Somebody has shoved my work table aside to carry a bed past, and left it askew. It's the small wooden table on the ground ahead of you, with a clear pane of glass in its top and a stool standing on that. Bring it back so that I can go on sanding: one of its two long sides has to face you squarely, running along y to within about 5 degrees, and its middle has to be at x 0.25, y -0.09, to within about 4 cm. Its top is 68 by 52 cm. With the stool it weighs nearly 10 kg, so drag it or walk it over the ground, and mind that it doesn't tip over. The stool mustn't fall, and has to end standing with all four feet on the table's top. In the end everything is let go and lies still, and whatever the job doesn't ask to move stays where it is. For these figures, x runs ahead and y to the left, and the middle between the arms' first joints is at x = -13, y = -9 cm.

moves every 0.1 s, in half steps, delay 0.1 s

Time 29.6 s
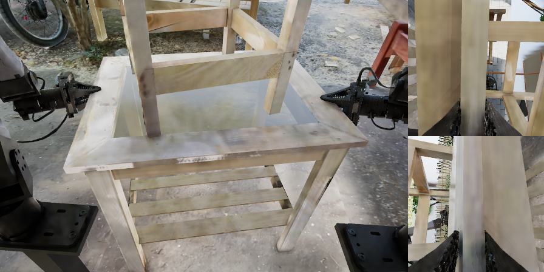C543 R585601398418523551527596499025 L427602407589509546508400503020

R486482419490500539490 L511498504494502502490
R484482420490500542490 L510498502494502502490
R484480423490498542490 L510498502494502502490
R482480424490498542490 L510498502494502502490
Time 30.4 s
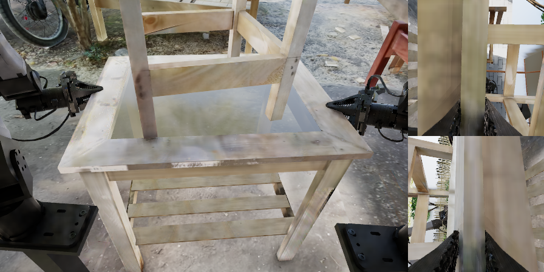C543 R586601389421524556528596498026 L428602408589509544509400502020

R478480422493500542490 L511500501493502501490
R477480421491500543490 L511498501493502501490
R477478421491498543490 L513498500493502501490
R478478422493498542490 L513498500493502501490
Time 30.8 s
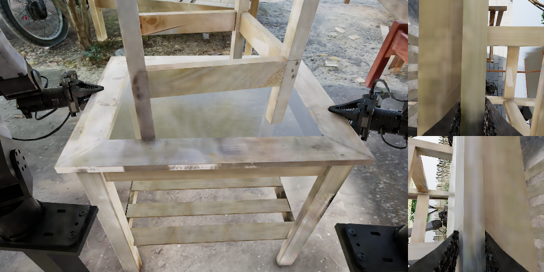C543 R586602385422524558528596497026 L429602408589509544509400502020

R477478421493500542490 L513498500493502501490
R473478416494500543490 L514498499493502501490
R472478415494500543490 L513498500493502501490
R473478419494500543490 L513498500493502501490
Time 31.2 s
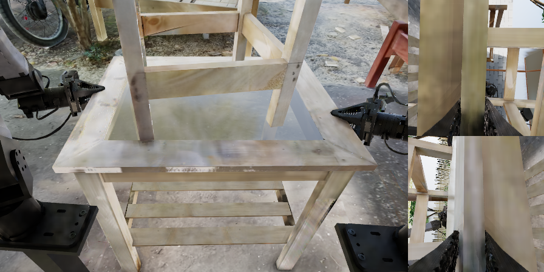C543 R586602381424524561528596497026 L430602408590509543510400502020

R473478422494500543490 L513498500493502501490
R470478421494500543490 L514498499493502501490
R470478421494500543490 L514498499493502501490
R470478421494500543490 L514498499493502501490
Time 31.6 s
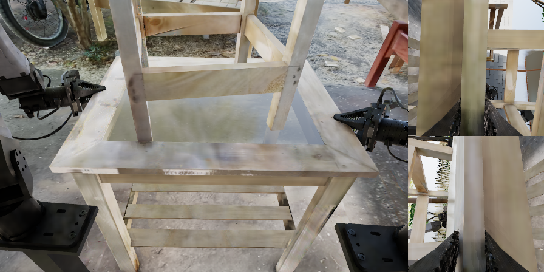C543 R586602376426524563528596496026 L430602408590510543510400502020

R470476421494500543490 L516498497493502501490
R469476420494500543490 L516498497492502499490
R466476420497500544490 L516498497492502499490
R465476418497500544490 L517498496492502499490
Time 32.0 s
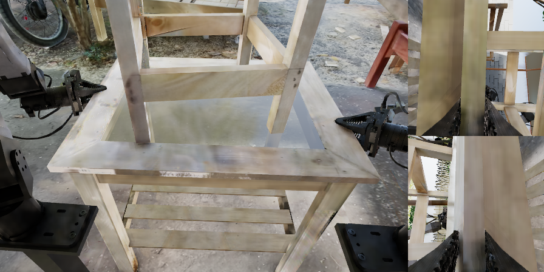C543 R585602372428524565528596495026 L431602408590510542510401502020

R463476419497500544490 L516500495492502499490
R461476421497500544490 L516500495492502499490
R462476425497500544490 L515500493490502500490
R463476429497498544490 L515500493490502500490
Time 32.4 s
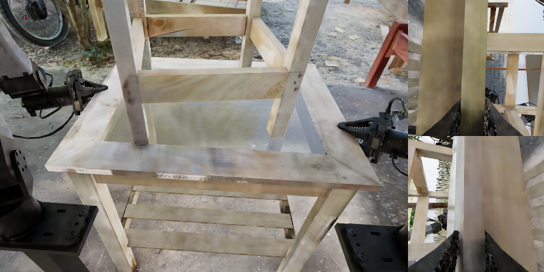C543 R585602368431524568527596495025 L432602409590510542510401501020

R476476448497498544490 L515500490490502500490
R484478461497496544490 L517500489492502499490
R490480469497496544490 L518500488492504499490
R492480471497496544490 L518500488492502499490
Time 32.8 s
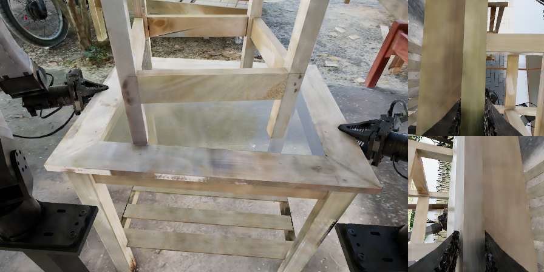C543 R585602367431523569527596494025 L432602409591510541510401501020

R494482474498496542490 L518500488490504500490
R498482476497498541490 L518502488490504500490
R502482480499498540490 L520502486490504500490
R509484485499500540490 L520502486492504499490
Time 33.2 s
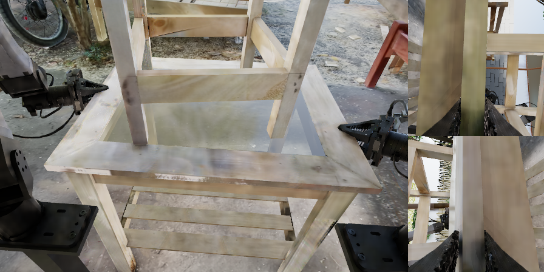C543 R585602367430523568525597493025 L432602409591510541510401501020

R511484488500500538490 L521500485492504499490
R515484493500500536490 L521500485492504499490
R516484495502502534490 L521500485492504499490
R516484495502502532490 L521500485492504499490
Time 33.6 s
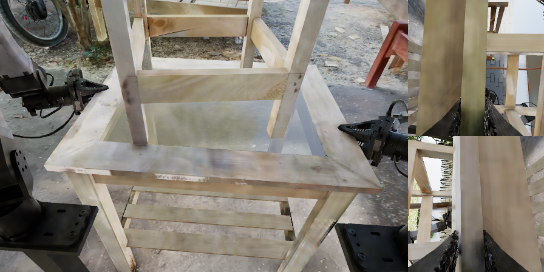C543 R585602367429522567522597492025 L432602409591510541510401501020

R516484495504504530490 L521500485492504499490
R516484495504504530490 L521500485492504499490
R516484495504504530490 L521500485492504499490
R516484495503504529490 L521500485492504499490
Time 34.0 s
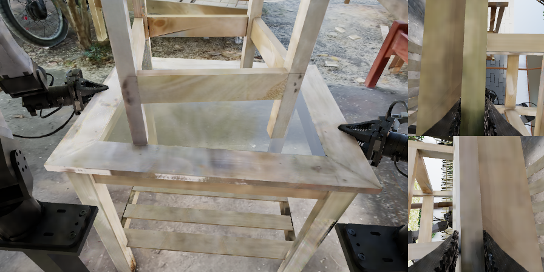C543 R585602367428521566520598491025 L432602409591510541510401501020

R516484495505502525490 L521500485492504499490
R515484493504502520490 L521500485492504499490
R513486494504504515490 L521500485492504499490
R513486494504504512490 L521500485492504499490
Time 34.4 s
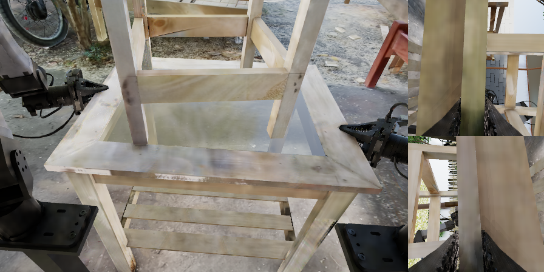C543 R585602367427516566513599491024 L432602409591510541510401501020

R513486494504504512490 L521500485492504499490
R513486494505504509490 L521500485492504499490
R513486494505504509490 L521500485492504499490
R513486494505504509490 L521500485492504499490
R513486494505504509490 L521500485492504499490
R513486494505504509490 L521500485492504499490
R513486494505504509522 L521500485492504499525
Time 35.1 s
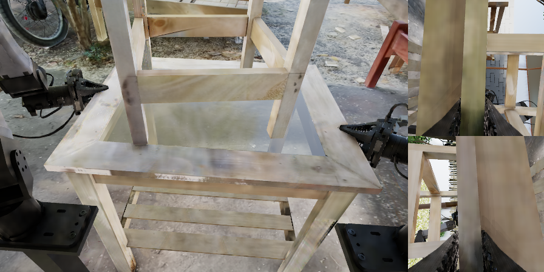C543 R585602367426515566513599491023 L432602409591510541510401501020

R513486494505504509522 L521500485492504499525
R512484496509502505517 L517500486496504498518
R489484499517492499500 L501496486501500494500
R482484499519488495500 L500496484502502490500
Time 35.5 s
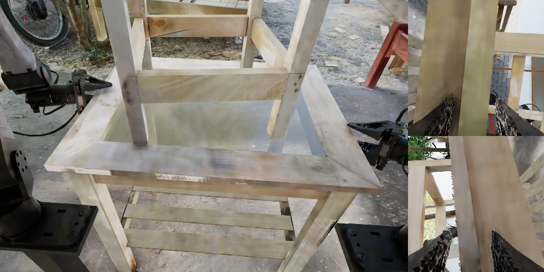C543 R590602366431515570505599484044 L434603409590516540514401507044

R483486501519490495500 L501496486502502490500
R504488499516498495516 L484496487502496490516
R530492499511508494516 L467494491501492492516
R559494496506520495508 L438492496501484492509
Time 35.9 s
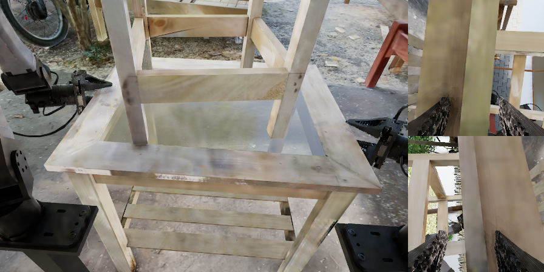C543 R588600366428512569506599489055 L435603408590516540515401507055

R577496497503526495500 L417486505505480493500
R568496499502522496500 L414484508508480494500
R560494501502518496500 L406484511510478497500
R551494500502514496500 L413482514513480497500
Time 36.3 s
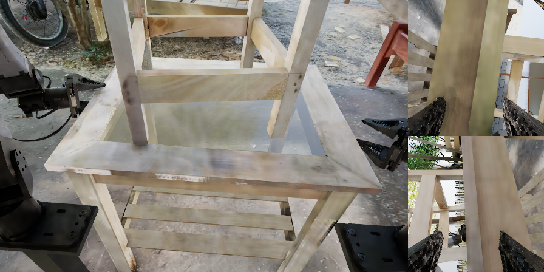C543 R597600365437511577506599490059 L429604407588516544512402513059

R548494499500514497500 L420480516516482500500
R544494500502512496500 L424480518517484499500
R536494500500510497500 L430480518518486501500
R531494500502510496500 L433480518518488501500
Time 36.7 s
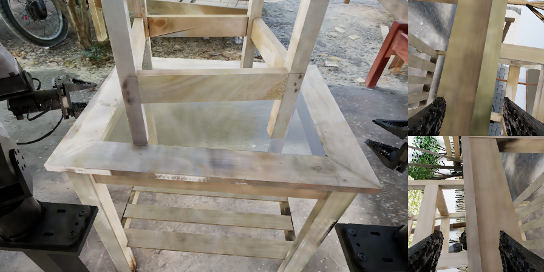C543 R603600365442512581505599489059 L424604406586517549510402515059

R532494502502508496500 L433480518518488501500
R532494502502508496500 L433480518518488501500
R532494502502508496500 L433484516518488501500
R530496502502508496500 L437484515518488501500
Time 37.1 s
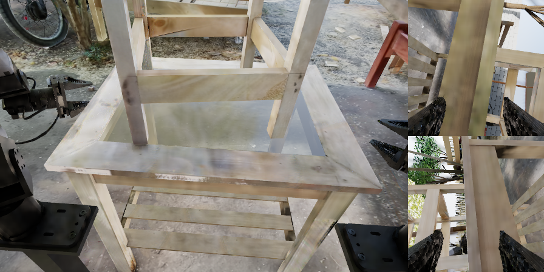C543 R607600365445512582505599489059 L421603407585517551510402516059

R523496500500506497500 L442486514520490502500
R518496501 L447486514520490502500
R517496502 L450486515520492502500
R514496501 L452486513520492502500
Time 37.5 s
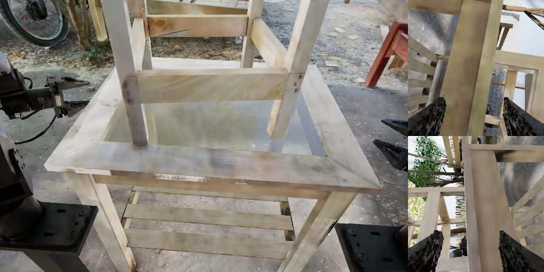C543 R608599365446512583505599489059 L419603407584517552509402516059

R514496501 L452486513520492502500
R514496501 L452486513520492502500
R513496503 L458488511518494503500
R507498502 L475496507514496501500
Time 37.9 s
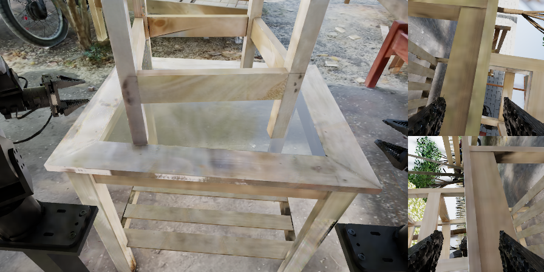C543 R609599365447512584505599489059 L415601408582515555509401513059

R504498502 L493502503508500501500
R504498502 L502508499
L505510496
L503506497
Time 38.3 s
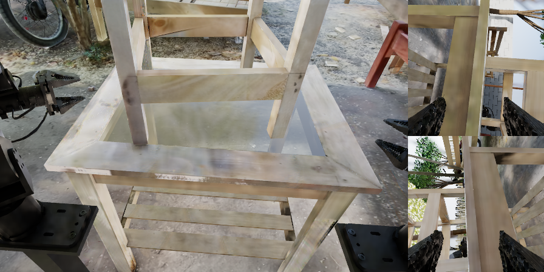C543 R609599365447512584505599489059 L413601409582512556510401508059

hold
hold
hold
hold
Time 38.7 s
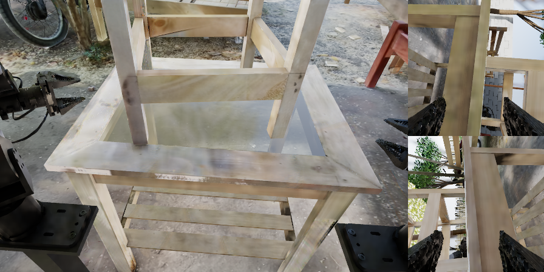C543 R610599365447511584505599490059 L413601409582512556510401508059

hold
hold
hold
hold
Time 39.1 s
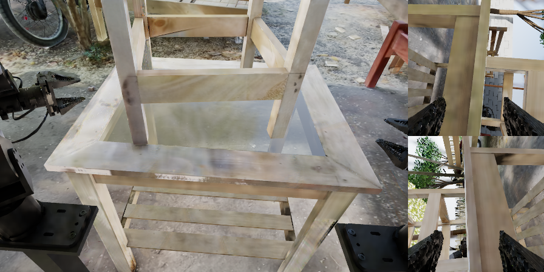C543 R610599365447511584505599490059 L413601409582512556510401508059

hold
hold
hold
hold
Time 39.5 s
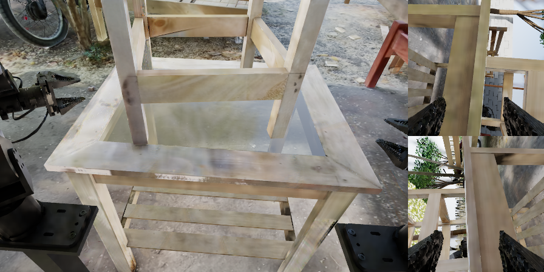C543 R610599365447512584505599489059 L413601409582512556510401508059

hold
hold
hold
hold
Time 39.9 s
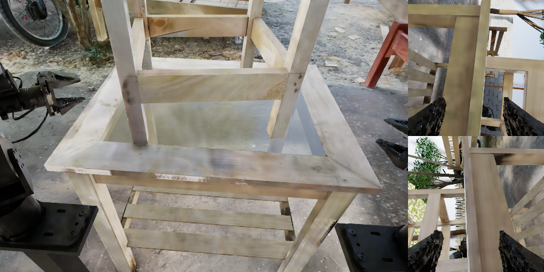C543 R610599365447512584505599489059 L413601409582512556510401508059

done
